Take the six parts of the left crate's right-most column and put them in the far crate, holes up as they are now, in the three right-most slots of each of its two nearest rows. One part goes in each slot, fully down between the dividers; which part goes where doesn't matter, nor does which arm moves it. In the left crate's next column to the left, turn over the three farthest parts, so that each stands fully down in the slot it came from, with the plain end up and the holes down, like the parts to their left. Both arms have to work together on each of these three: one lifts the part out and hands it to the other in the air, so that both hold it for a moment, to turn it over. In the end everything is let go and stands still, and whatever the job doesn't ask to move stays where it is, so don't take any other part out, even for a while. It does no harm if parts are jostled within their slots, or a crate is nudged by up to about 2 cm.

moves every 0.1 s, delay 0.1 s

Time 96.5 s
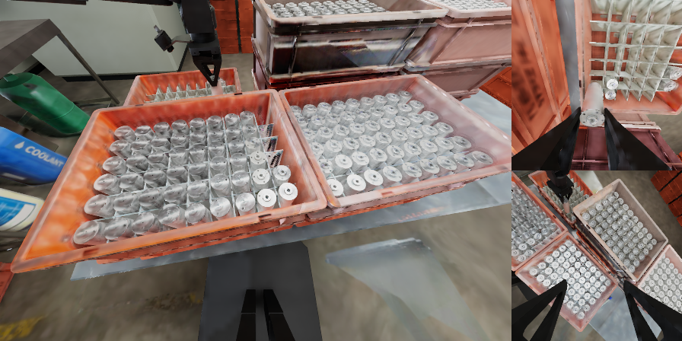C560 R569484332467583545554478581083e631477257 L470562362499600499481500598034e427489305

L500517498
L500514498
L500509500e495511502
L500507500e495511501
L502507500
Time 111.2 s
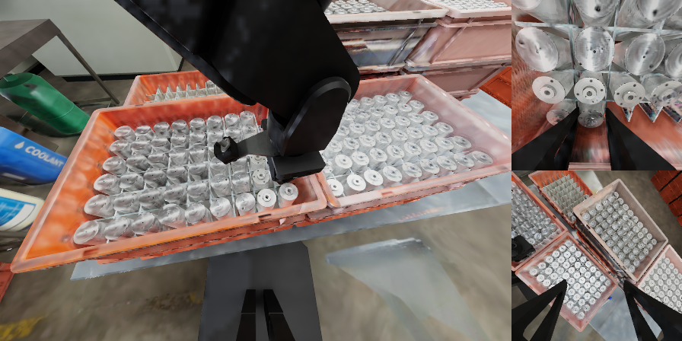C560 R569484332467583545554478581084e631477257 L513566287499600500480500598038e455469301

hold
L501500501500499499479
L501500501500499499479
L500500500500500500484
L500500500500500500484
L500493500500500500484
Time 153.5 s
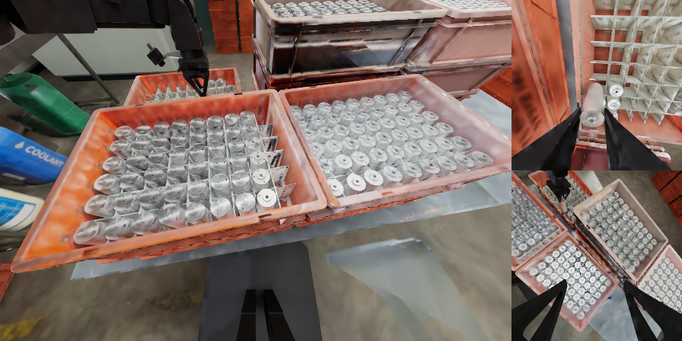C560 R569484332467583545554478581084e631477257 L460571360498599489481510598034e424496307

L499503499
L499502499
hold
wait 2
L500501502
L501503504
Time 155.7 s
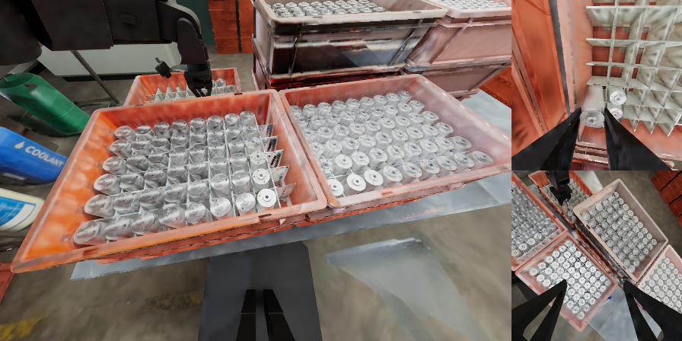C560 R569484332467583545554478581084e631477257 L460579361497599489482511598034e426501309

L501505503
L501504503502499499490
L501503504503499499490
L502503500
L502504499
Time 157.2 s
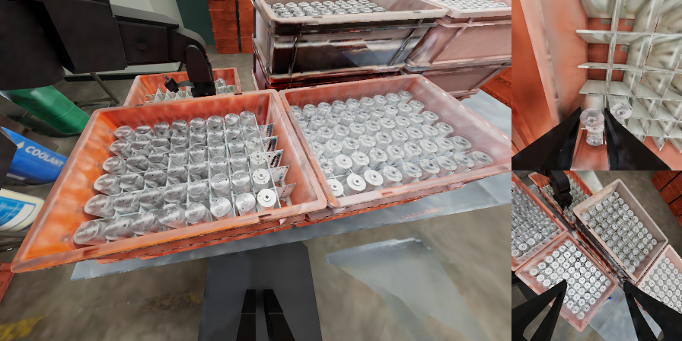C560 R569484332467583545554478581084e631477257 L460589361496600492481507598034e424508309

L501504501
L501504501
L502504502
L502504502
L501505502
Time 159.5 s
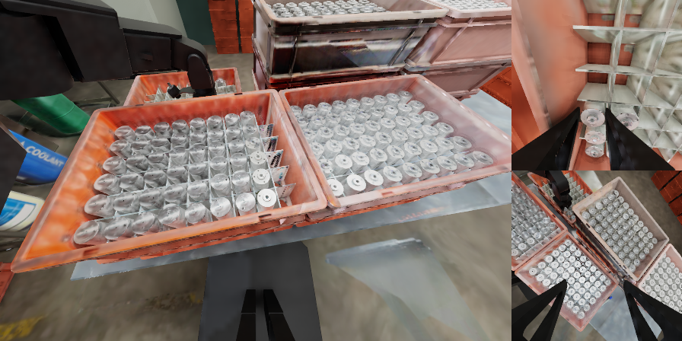C560 R570484332467583545555478581084e630474254 L460593361497600491481509598037e424510310

R497500501 L500463505503501499500
Re494486492 L500461501
Re493485491 L500454502
R503499499 L500451503503501500500
L500453501504501500500
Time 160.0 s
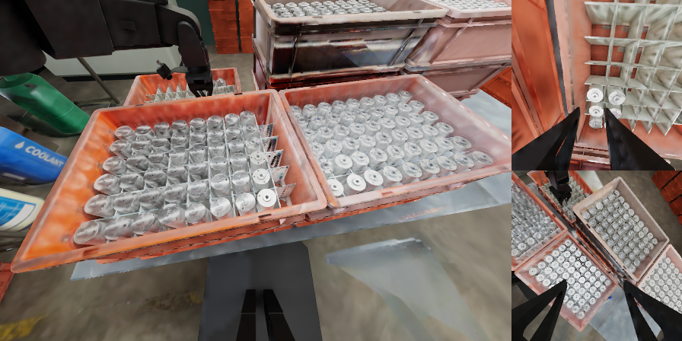C560 R569484332467583545554478581084e629471253 L460577362498600491480508598037e423502308

L500455500504501500500
R495507497500497505500e500497493 L501454499503501500500e501465489
R490512495500495509500e504503492 L502454498504501500500e504464488
R491517492500495508500 L500455498504501502500
R489522489500493510500 L510461489503502500500
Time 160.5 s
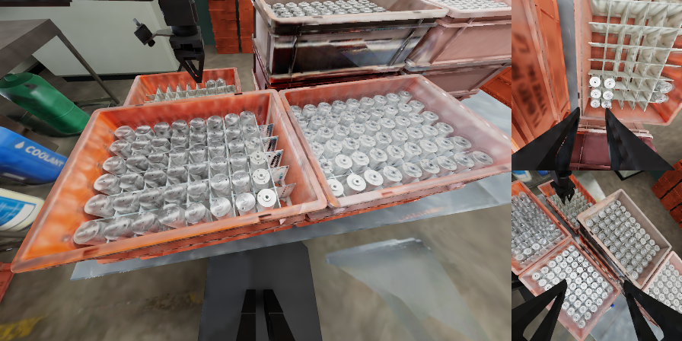C560 R565484332459579545552480583084e629470251 L460558362499600496479504598037e422490303

R488525489500492511500 L515466485503502501500
R487528490498493511500 L519467480503503501500
R486526490499493510500 L521475477503502501500
R486524489499492511500 L525482472503502501500e503474486
R487525489499492510500 L526488469502503501500e504476487
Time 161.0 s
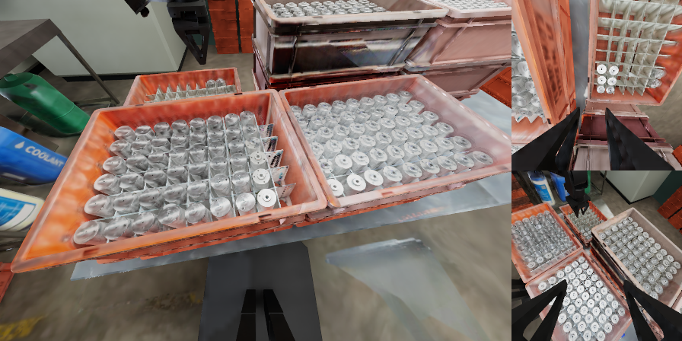C560 R558491329439568541545488588084e634477251 L469546356499600500478500598037e422480299

R488526490499493510500 L526490469502503502500
R487525489500493511500 L528493469502503501500
R487525489500493511500e509522503 L530495467501504501500
R488525488499493510500e508522504 L531493466502504501500
R486525488499492510500 L531493467503504501500
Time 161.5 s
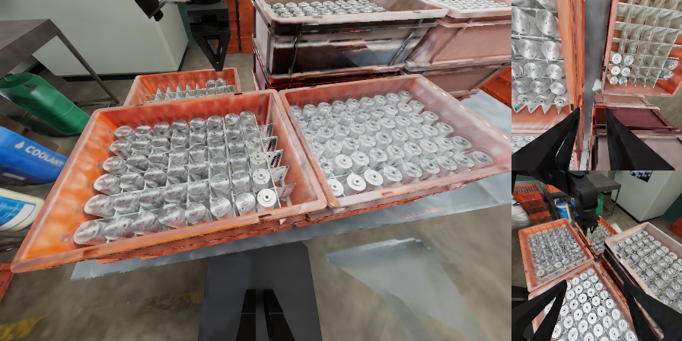C560 R551500326422553533536494593084e637485252 L481544344499600503477497597037e424472295

R486523488500492510500 L530493467502504501500
R487524489499493511500 L531493467502504501500
R488524489499493511500 L531492468503504501500
R488525488499493510500 L530492468503504500500
R487524488499493511500 L526506474502504500500
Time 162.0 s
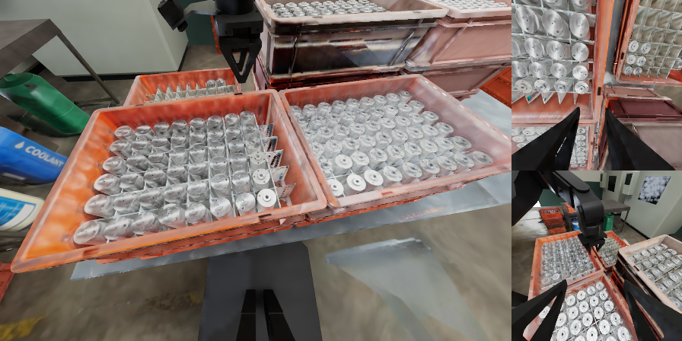C560 R543508322410536523524498597084e638491256 L494543332499600506477494597037e430467294

R486524487499492511500 L520521479502503501500
R488523488499493509500 L514526483501503502500
R484525487499492512500 L508533486498503502500e508519516
R479526484500489515500 L503539492498502502500e503527520
R483525487498492508500 L502528492497501501500
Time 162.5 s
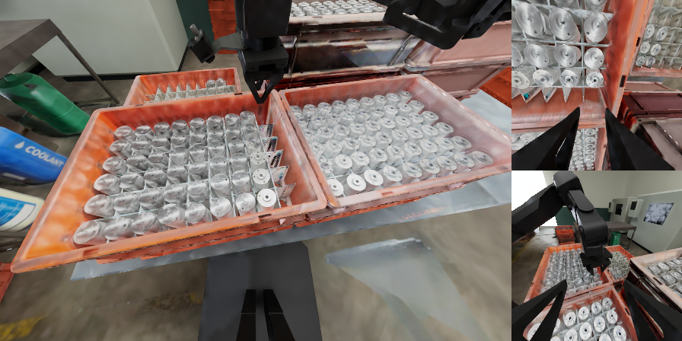C560 R537516319402514513513498599084e638498262 L502553327499599510478490597037e437469297

R482521487498492507500 L501515495
R481517485501490512500 L501510502
R484520488498492507500 L500509502e497512506
R492514493497496501500 L498512499e495516508
R499502496e501505500 L500512500
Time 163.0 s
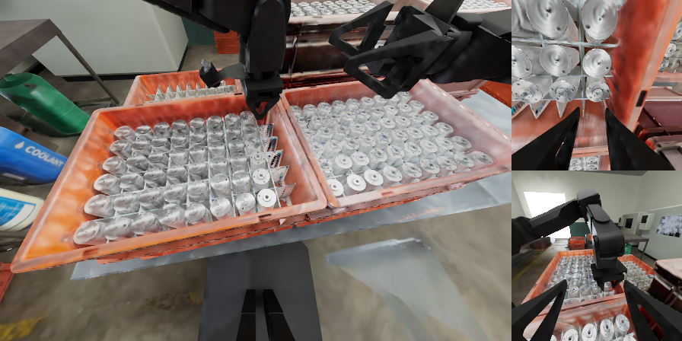C560 R530525315400501502502500600084e636504270 L503562326498600508480491598037e437477302

R500500497 L496508502
R500502497 L493506502
R500505497 L488504501e485508500
R500504498 L485503499e482508499
R500503498 L488502496
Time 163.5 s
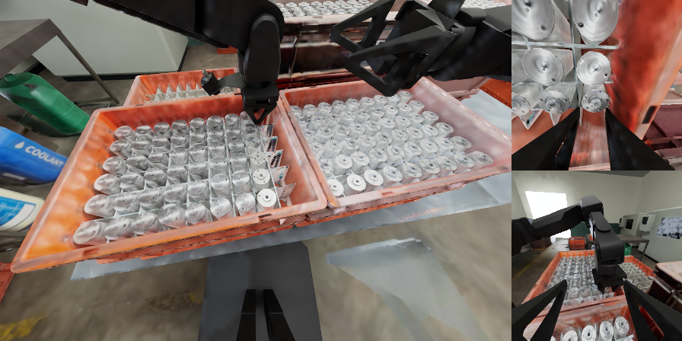C560 R530524315400500501501498600084e636505270 L500566328498600509480491598037e435481304

R500502498 L492498495
R500502498 L492499495
R500501498 L490499495
L491498495
L492498496
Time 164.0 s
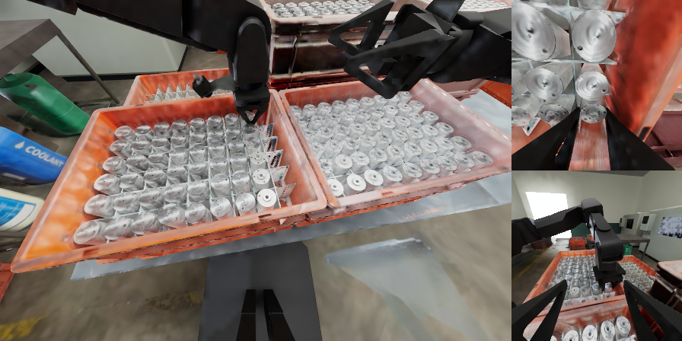C560 R529524314400500501501499600084e636505270 L497566327499600508479492597037e430483304

L493498496e491502497
L495497497e492501498
L497499496
L499499496
L499499496
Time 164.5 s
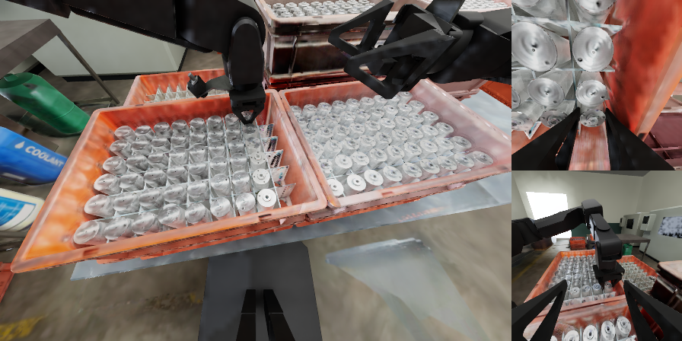C560 R529524314400500500500499600084e636505270 L495566327498600508479491597037e428484303

L499499496
L499499496
L499499498
L500499498
L500499499
L500499500
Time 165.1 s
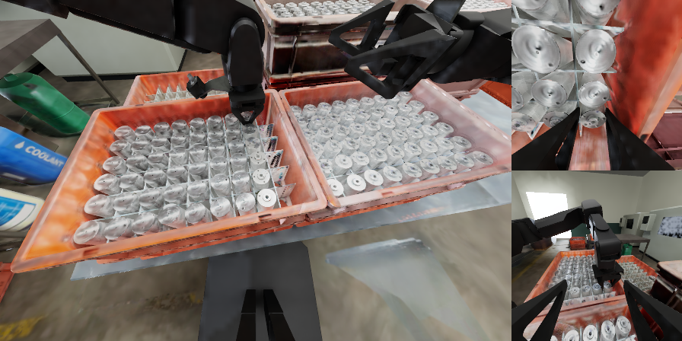C560 R530524314400500501501499600084e636505270 L495566326498600508480492598037e428484303

hold
hold
L500499501501500500480
L501499501500500500480
L501499500500500500484
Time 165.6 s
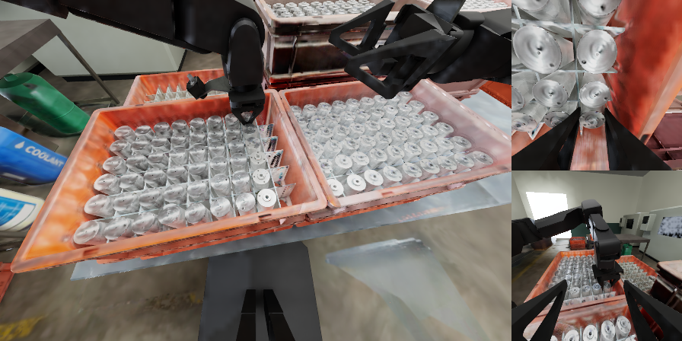C560 R530524314400500501501499600084e636505270 L495566326498600508480492598035e428484303

L501499501501500500484
L501492501500500500484
L501486500
L501472502
L501461503
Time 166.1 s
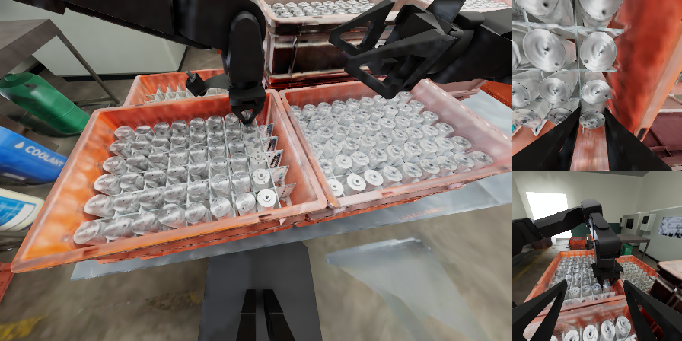C560 R530524314400500501501499600084e636505270 L495564325497600507480493598035e427482302

L501459504
L501460505502500498490e500470481
L501460505502500498490e502468480
L499458506503499499490
L500473505502500492490
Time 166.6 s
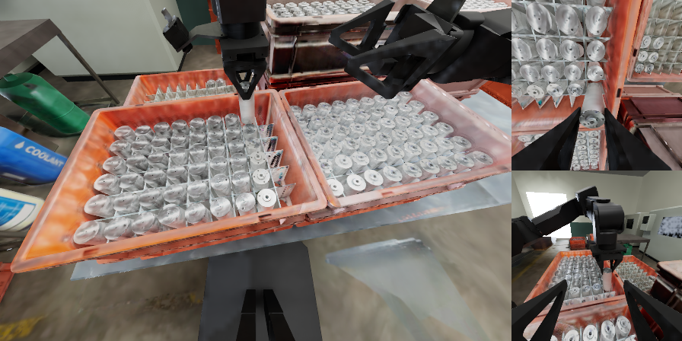C560 R530524314400500501501499600084e636505270 L495545324499600507482493598034e425471295

L502483506503501483490e475500487
L499486505502500479490e467507487
L496487502501501481490
L499487498501503480490
L501490498501502480490
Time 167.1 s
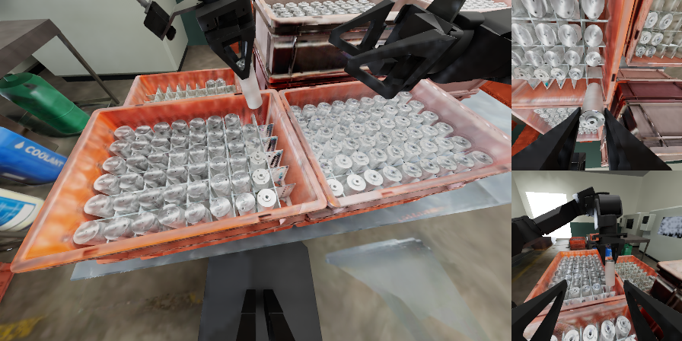C560 R530524314400500501501499600084e636505270 L496537326528596509483495598034e414472289

L499495497500502480490
L499494496500503480490
L498493495500502480490
L499493495501502480490
L499494493500503480490
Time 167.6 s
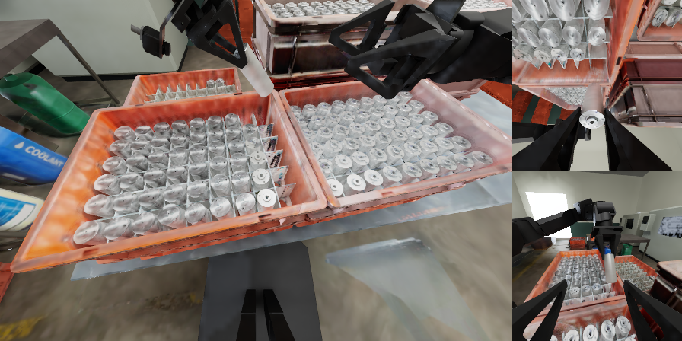C560 R530524314400500501501499600084e636505270 L496532325560579510486498599034e400482284

L499494493500503480490
L498495493500502481490
L498495492500503481490
L498496491500503480490
L497497492500502480490
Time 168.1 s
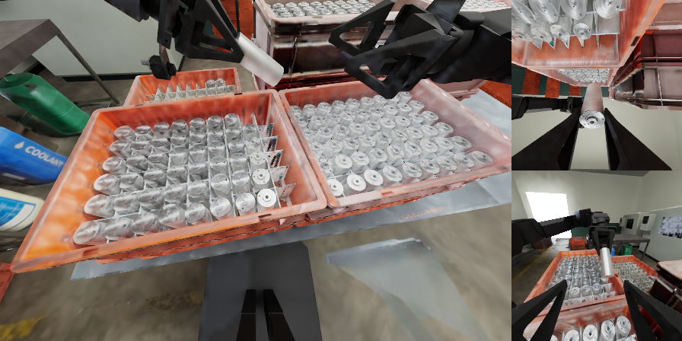C560 R530524314400500501501499600084e636505271 L495528321584554507492500600034e390493279

R489501500 L496498491500502480490
R479501500 L497497491500503480490
R469501497 L497498491500503480490
R464502494499496500500 L498498491499503481490
R474502494499497500500 L498499494499502489490
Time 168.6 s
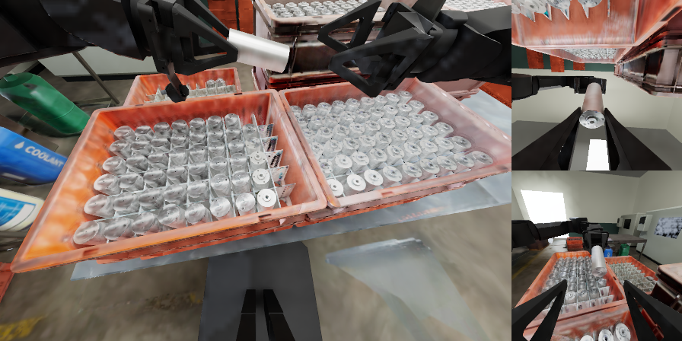C560 R523524315400500503503498600084e633505274 L494526317598521503497500600034e384504276

R479502495499497501500 L499499495500501491490
R480502497 L499496495501501488490
R477503496 L498500494499502489490
R481502495 L498501496499501492490
R484501495 L499499498500500495490
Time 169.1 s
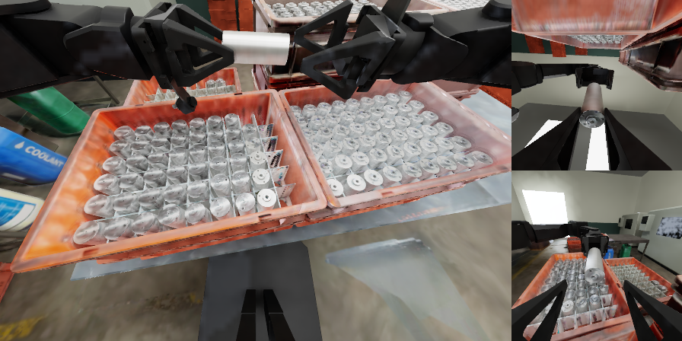C560 R515525315400501502502498600084e629504280 L493525314600503500500499600034e382510275

R486501497
R485501496
R486501496
R486501496
R487501496
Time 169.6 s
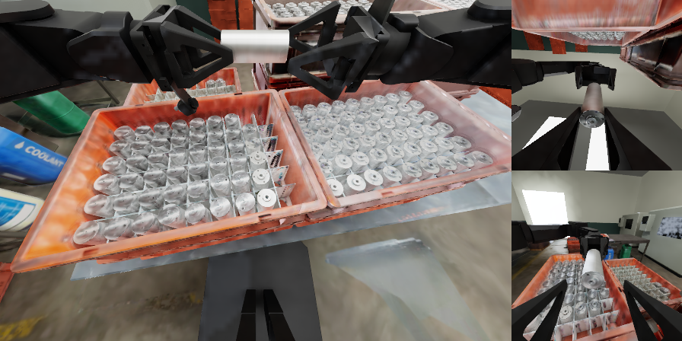C560 R511525315400501502502498600084e627504283 L493525314600501500500499600034e382511275

R489501496
R492501496
R494500496e498506504
R494500497
R494501497
